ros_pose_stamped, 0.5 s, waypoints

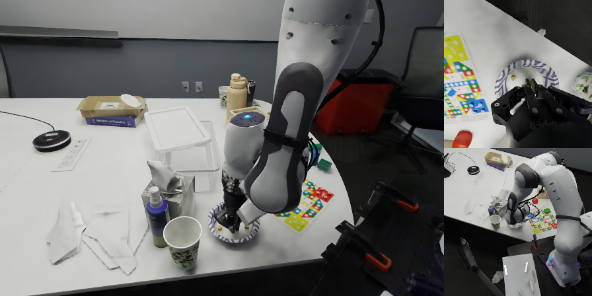R 444 170 27, 1 0 -100, 14 99 0, 11. Camera 167 515 590, 58 -59 -56, -70 -72 4
pose: {position: {x: 0.4438, y: 0.1700, z: 0.0267}, orientation: {x: 0.071, y: 0.997, z: 0.001, w: 0.006}}
gripper: {position: 0.0108}

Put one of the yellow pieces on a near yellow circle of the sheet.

pose: {position: {x: 0.3746, y: 0.0699, z: 0.0767}, orientation: {x: 0.068, y: 0.998, z: -0.001, w: -0.001}}
gripper: {position: 0.0000}
